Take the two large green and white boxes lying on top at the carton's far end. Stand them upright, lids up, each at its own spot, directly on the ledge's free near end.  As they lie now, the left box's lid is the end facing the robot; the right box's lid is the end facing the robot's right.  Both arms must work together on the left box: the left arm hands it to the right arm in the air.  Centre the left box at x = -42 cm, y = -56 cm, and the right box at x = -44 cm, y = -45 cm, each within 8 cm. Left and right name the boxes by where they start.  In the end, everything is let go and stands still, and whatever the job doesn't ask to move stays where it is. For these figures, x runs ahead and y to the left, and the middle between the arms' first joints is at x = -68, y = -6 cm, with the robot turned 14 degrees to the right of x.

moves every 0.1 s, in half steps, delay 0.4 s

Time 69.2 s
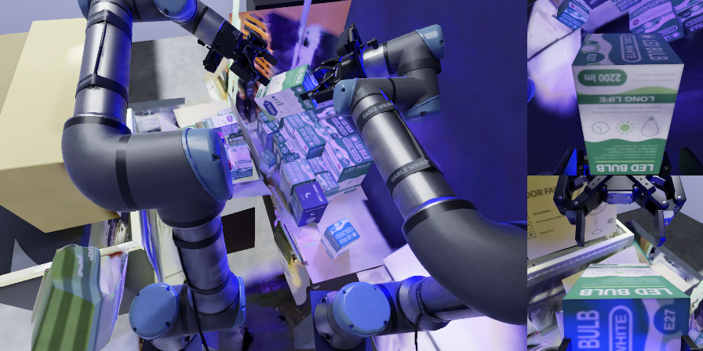C556 R527633411421557522527500596079 L511627415583550477527500596088

L498502501
L498502501
L498502501
L498502501
L498502501
L498502501
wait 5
R508508500500500498490
R527528498503500488490
R558562491506500475490
R595602482510498459490
R636638465512496441490
R674666445514490427490
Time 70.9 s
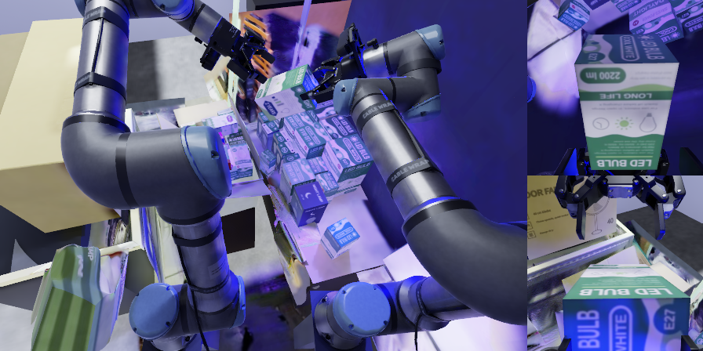C556 R528633411421558522527500596079 L509626416583550477527500596088

R646636451511490439490
R669648430506484432490
R689652408501476426490
R655622420498480440490
R677630397494472433490
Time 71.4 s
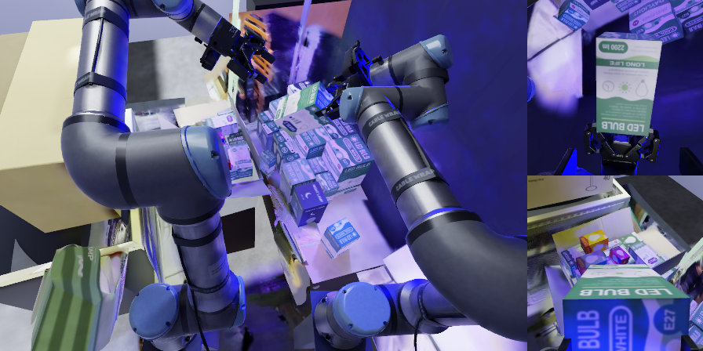C556 R543649408436572525524489596079 L509626416583550477527500596088

R691628375488466429490
R653600395489472444490
R663598379484466440490
R661588370479464441490
R660582366477462443490
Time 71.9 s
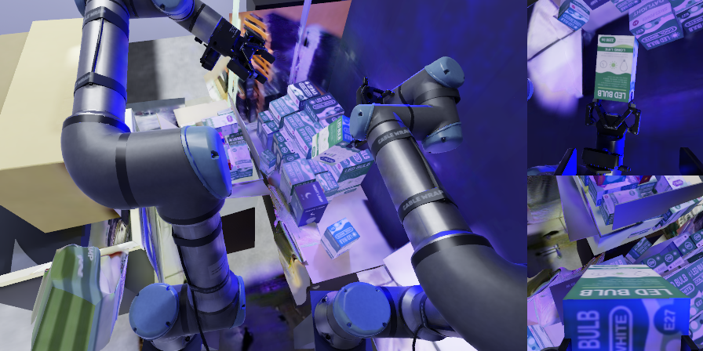C556 R568669396462590521508481598079 L509626416583550477527500596088

R646570373477464449490
R613550398480470462490
R575532430485480476490
R543518457491488486490
R522510477494494492490
